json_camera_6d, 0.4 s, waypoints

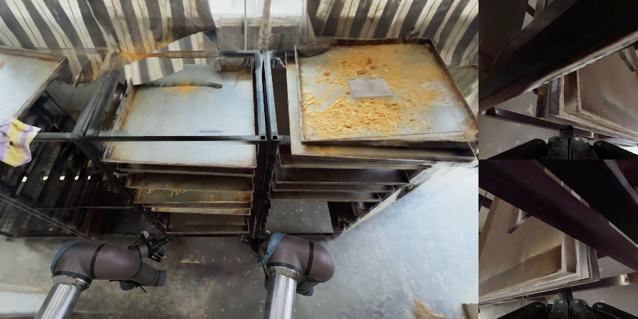R 13 425 1361, -64 -12 76, 68 39 63, 1. L -360 429 1361, 64 -12 76, 67 -39 -63, 1. Camera 1674, -1 -53 -85
{"right": {"position": [0.013, 0.425, 1.361], "rotation": [0.368, -0.915, 0.167, 0.676, 0.387, 0.627], "gripper": 0.001}, "left": {"position": [-0.360, 0.429, 1.361], "rotation": [-0.373, -0.912, 0.173, 0.668, -0.393, -0.632], "gripper": 0.001}}

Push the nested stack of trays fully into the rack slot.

{"right": {"position": [0.013, 0.424, 1.361], "rotation": [0.368, -0.915, 0.164, 0.677, 0.385, 0.627], "gripper": 0.000}, "left": {"position": [-0.360, 0.427, 1.360], "rotation": [-0.374, -0.912, 0.169, 0.667, -0.391, -0.634], "gripper": 0.000}}
